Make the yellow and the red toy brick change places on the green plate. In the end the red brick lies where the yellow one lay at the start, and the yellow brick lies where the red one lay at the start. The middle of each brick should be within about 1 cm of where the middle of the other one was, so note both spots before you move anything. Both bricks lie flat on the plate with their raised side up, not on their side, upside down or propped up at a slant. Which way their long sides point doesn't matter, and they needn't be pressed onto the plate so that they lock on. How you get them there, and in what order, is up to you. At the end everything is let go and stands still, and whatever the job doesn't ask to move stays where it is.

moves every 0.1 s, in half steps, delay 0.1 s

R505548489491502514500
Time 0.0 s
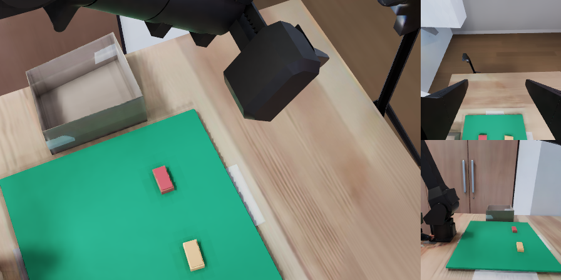C559 R525601335570564531539502408087

R505660456475508550500
R475776411458514591500
R470696436472510566500
R429684425475508572500
R390684414477510584500
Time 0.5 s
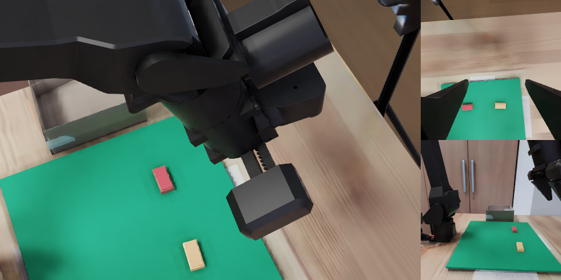C559 R519645321531595510531500405086

R385658420480510577500
R444558468491504533500
R494508495
hold
hold
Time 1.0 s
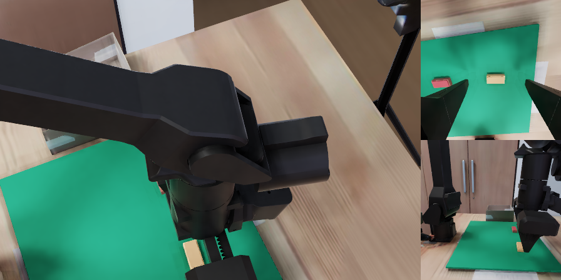C559 R502666310495600500528502404086

hold
hold
R496506500501500498461
R489514499500500500461
R489518499500498500475
R494518499
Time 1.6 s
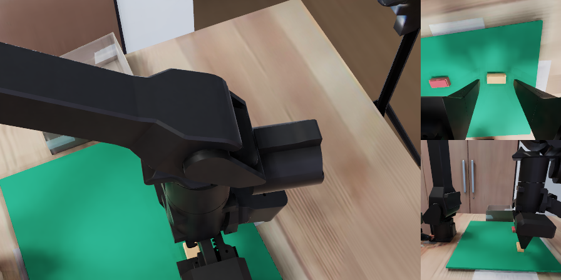C559 R501668310495600500528501404044

R497512501500500500510
R500510500
R500514500
R500512500
R498512499
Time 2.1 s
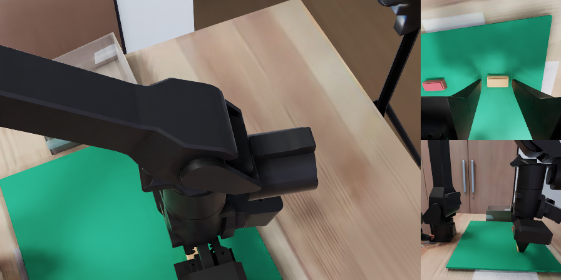C559 R500671310495600500528501404046

R498512499
R498508499500500500473
R500502500500500500473
R500500500500500500485
R500500500500500500492
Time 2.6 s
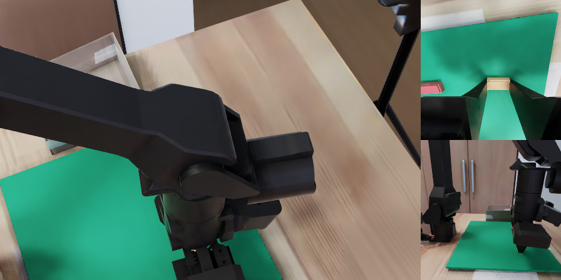C559 R500673310495600500528502404028

R498500499500500500492
R500500500500500500492
R500490500
R499478502
R493474506
R490476508
R493486506
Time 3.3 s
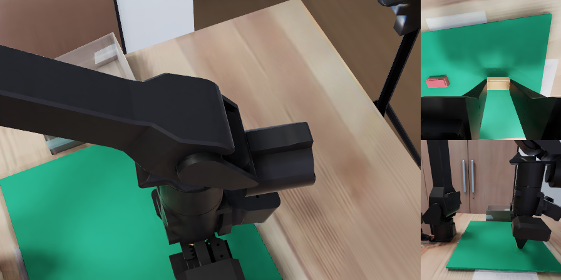C559 R499668311495600500528502404028

R499494502
hold
hold
R495496506
R486490511500496500490
R480494515
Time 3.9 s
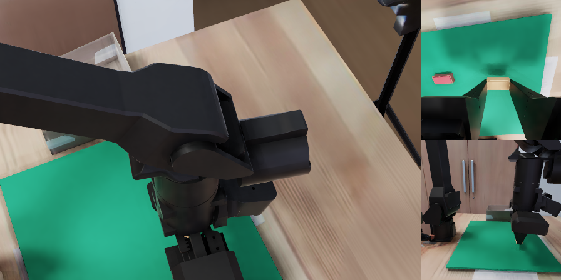C559 R498667312495600500528501404028

R477498516
R479500517500498500490
R480500515
R480502515
R480504515500498500490
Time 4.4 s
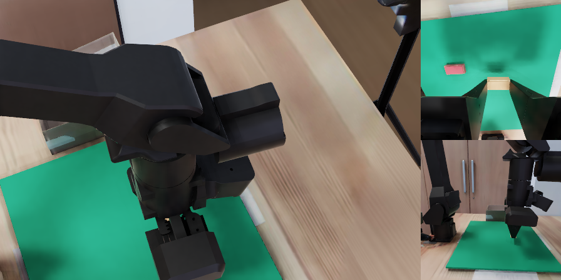C559 R493667316495600500531501405027

R483510514
R483514512500498500490
R490510508
R494512504
R497516503
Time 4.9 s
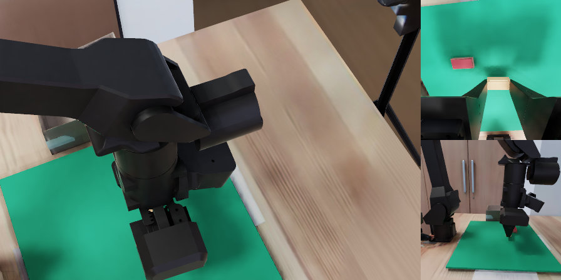C559 R489669319495600499532501405027

R497518503
R499514502
R498512499
R500506500500500500520
R500504500500500500520
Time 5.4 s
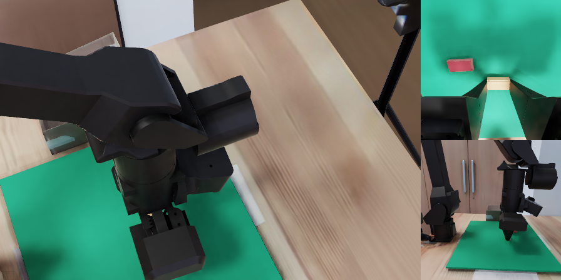C559 R489672319495600499532501405030

R500490500500500500515
R498478499
R500468500
R500470500
R502482501
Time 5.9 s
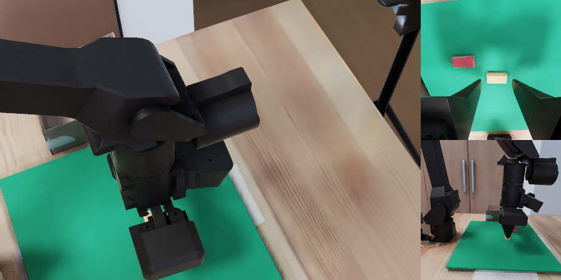C559 R489668319495600499532501405046

R500494500
hold
hold
R507500528500496500500
R517500583500492500500
R516504600500492500500
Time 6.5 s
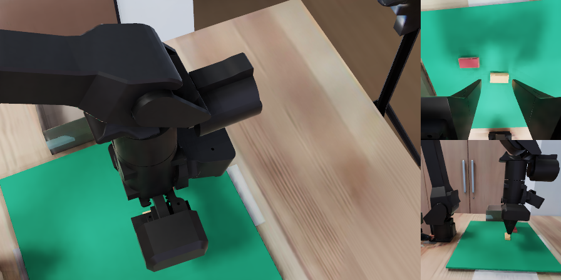C559 R490666326495600499535500406046

R508502559
R503502512
hold
hold
hold
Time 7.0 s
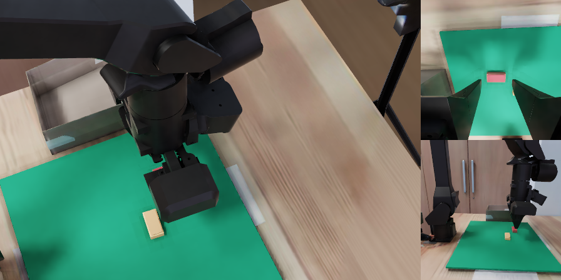C559 R491667333495600499536501407046

R497510501
R498516504
R497514501
R498512499
R498516499
R500516500
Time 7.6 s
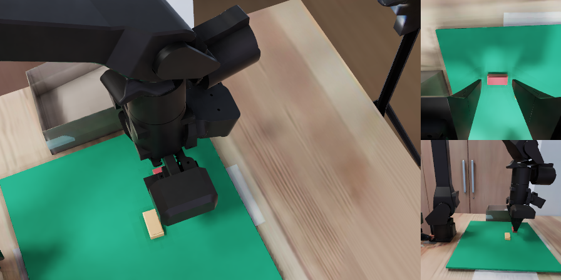C559 R491670333495600499537501407046

R500514500
R498512499
R500508500500502500473
R500504500500502500473
R500500500500502500485
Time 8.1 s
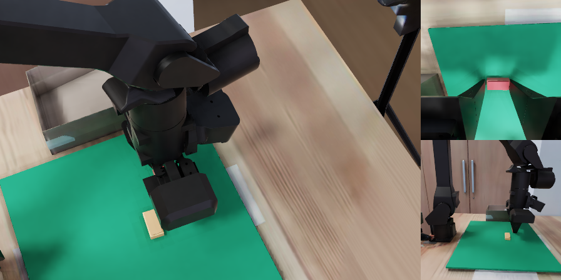C559 R491673334495600499536501407027

R499500497500500500493
R499500497500500500492
R498500499500500500492
R500490500
R501480498
R503474493
